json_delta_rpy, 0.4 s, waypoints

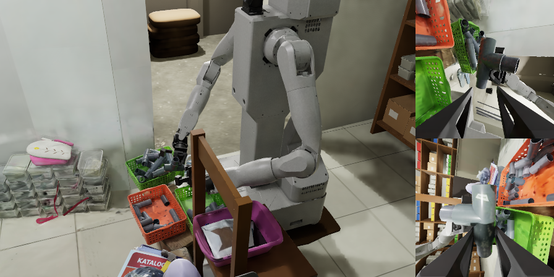R 439 -16 208, 30 95 -12, 14 -17 -97, 38. L 416 49 228, 21 -94 -29, -2 -30 95, 45. Base. Camera 791 1455 1411, -27 -78 -56, -95 32 0

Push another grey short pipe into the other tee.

{"right": {"position": {"x": -3.2, "y": -9.5, "z": 2.0}, "rotation": {"roll": -10.0, "pitch": -7.4, "yaw": 10.9}, "grip": 0.00}, "left": {"position": {"x": 6.5, "y": 18.9, "z": 15.0}, "rotation": {"roll": 3.3, "pitch": 8.1, "yaw": 12.6}, "grip": 0.43}}
